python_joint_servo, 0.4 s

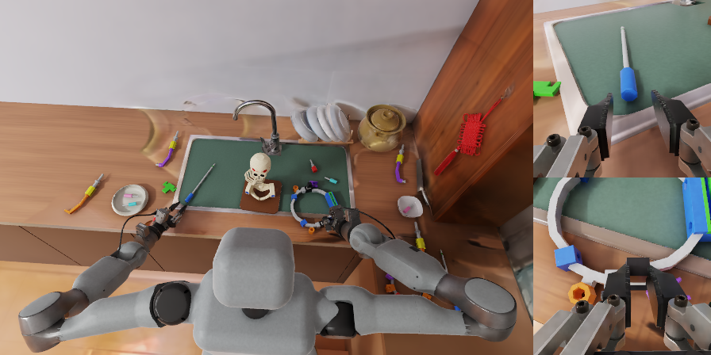R joints -60 -16 7 134 108 -20 18, 410 -241 62, 56 26 -79, 34 -94 -7, 17. L joints 133 -13 -60 -108 -67 -22 9, 456 369 25, 87 -38 -30, -40 -92 0, 31. Camera -163 -35 1227, 55 3 -84, 6 -100 0
right.servo_j([-1.049, -0.280, 0.128, 2.343, 1.880, -0.347, 0.317])
right.gripper.move(0.017)
left.servo_j([2.315, -0.231, -1.047, -1.883, -1.163, -0.390, 0.157])
left.gripper.move(0.031)

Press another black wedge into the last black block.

right.servo_j([-1.061, -0.265, 0.134, 2.341, 1.873, -0.349, 0.330])
right.gripper.move(0.001)
left.gripper.move(0.032)
